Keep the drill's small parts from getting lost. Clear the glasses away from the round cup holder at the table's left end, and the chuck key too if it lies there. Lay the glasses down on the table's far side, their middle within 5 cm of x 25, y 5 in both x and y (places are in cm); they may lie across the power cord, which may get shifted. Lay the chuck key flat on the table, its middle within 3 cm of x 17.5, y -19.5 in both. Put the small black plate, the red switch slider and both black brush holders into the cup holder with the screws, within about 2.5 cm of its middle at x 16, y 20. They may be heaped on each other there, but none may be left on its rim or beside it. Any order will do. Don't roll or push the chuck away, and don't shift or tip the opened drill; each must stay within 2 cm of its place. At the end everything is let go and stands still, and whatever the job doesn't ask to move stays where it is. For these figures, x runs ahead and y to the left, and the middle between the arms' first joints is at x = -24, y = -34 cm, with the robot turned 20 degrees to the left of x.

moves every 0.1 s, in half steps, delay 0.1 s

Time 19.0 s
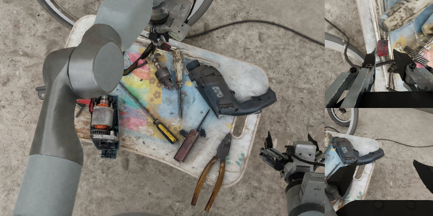C574 R577764311506557582600500493092e618725170 L503804384510599495454500411029e464684316

L502512500
L504506500500500500471e492518498
L504504498500500500471e490516501
L508502496498498498481
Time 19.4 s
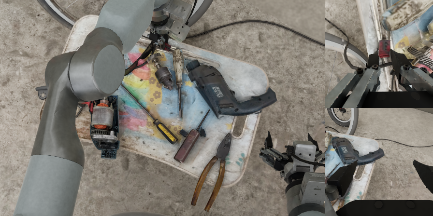C574 R577764311506557582600500493092e618725170 L503805385510599495453500412019e464687316

L502502496498500500483
L502484498500500500483
L502468498500500500483
L500446500
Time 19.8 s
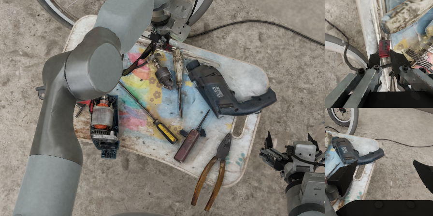C574 R577764311506557582600500493092e618725170 L504804384510599495454500411018e463685317

L500438498
L502460498
L502490496e486500501
L500504492e488510501
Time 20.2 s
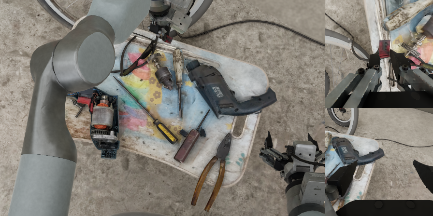C574 R577764311506557582600500493092e618725170 L503794385509599495454500411018e460677317

L504502494
hold
hold
hold
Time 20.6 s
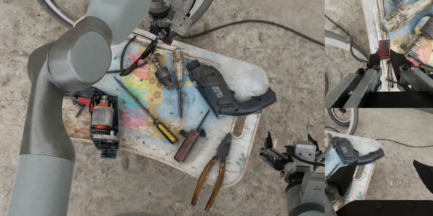C574 R577764311506557582600500493092e618725170 L504794384510599495454500411018e458677317

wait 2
L470490496500494500490
L440478494500490498490
L405474490500480498490
L389480483498474498490
L382492475496472498490e385472483
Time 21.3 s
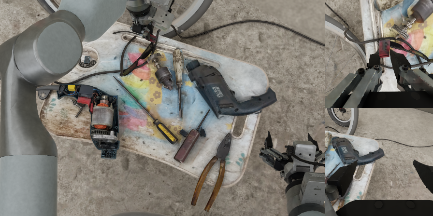C574 R577764311506557582600500493092e618725170 L486790383512599496467501406018e442670316

L382498477498470498490e384484477
L390500477500470496490
L391498481500470496490
L393520480498472498490
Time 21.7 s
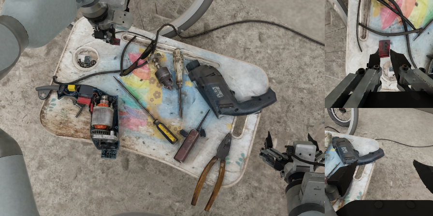C574 R577764311506557582600500493092e618725170 L464789380514599499486501401018e423666312

L393542482498474498490
L429570484498484498490e461548486
L457588491500492500490e486564497
L490568497
